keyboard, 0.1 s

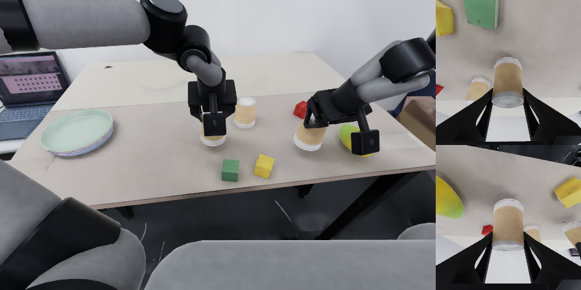R 239 297 364, -12 91 41, -97 -1 -26, 53. L -15 303 392, -1 97 26, -100 1 -8, 52. Base. Camera 406, 0 72 70, 100 0 0

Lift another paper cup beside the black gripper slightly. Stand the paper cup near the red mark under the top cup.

R> r4 x2 L> d4 f2 w2 q1 j1 x2
